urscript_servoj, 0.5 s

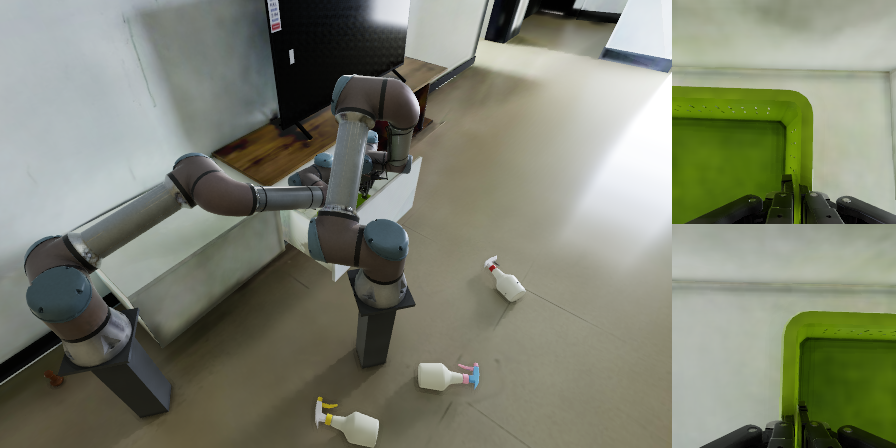R joints 65 -37 97 -150 -90 -62, 633 -528 242, 1 0 -100, -62 78 -1, 6. L joints 27 -12 38 -118 -97 -100, 489 -345 241, -9 -7 -99, -62 79 0, 6. Camera -603 -117 1314, 70 -16 -69, -22 -98 0
servoj([1.1408, -0.6448, 1.6939, -2.6197, -1.5783, -1.0883]) # right
rq_move(238) # right
servoj([0.4725, -0.2015, 0.6627, -2.0552, -1.6956, -1.7509]) # left
rq_move(237) # left

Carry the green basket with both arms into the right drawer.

servoj([1.1391, -0.6390, 1.6902, -2.6125, -1.5744, -1.0900]) # right
rq_move(151) # right
servoj([0.4736, -0.1980, 0.6646, -2.0584, -1.7028, -1.7584]) # left
rq_move(151) # left
